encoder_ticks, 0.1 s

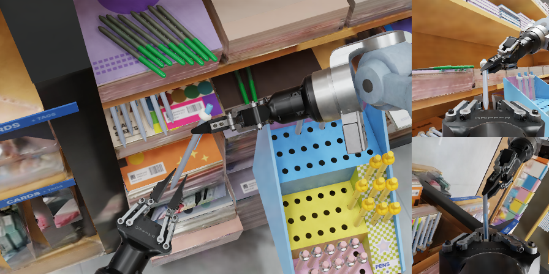R joints -123 -60 63 79 -34 23 45, 583 5 251, 14 90 -41, -45 42 78, 9. L joints 17 -32 48 -106 -48 -29 -14, 535 49 202, 74 -66 12, -66 -75 -9, 19. Camera 115 103 1162, 44 -10 -89, -23 -97 0
647,1371,2765,2943,1658,2315,2560,9,2246,1681,2600,847,1503,1721,1888,19

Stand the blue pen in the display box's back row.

680,1383,2755,2938,1652,2340,2554,0,2273,1699,2611,857,1520,1678,1889,22
